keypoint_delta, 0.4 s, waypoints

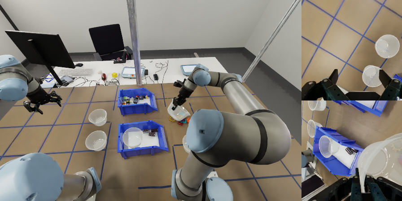R 156 660 530, -47 83 -31, 69 56 46, 8. L -568 552 438, -2 100 4, 82 0 58, 90. Camera 901, 0 74 68, 100 0 0

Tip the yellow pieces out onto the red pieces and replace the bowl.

R487496492520517513516507511 L500499499500500500500500500
